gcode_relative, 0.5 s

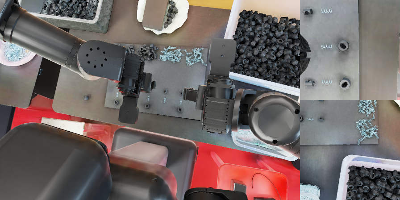R 271 -214 181, 20 2 -98, 6 -100 -1, 94. L 274 1 41, 0 1 -100, -3 100 1, 8. Camera 181 -170 850, 7 18 -98, 19 -97 -16

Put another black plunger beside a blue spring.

T2 G91 G1 X-0.1 Y-7.5 Z-5.5 A-0.2 B-0.3 C1.2 S0.0
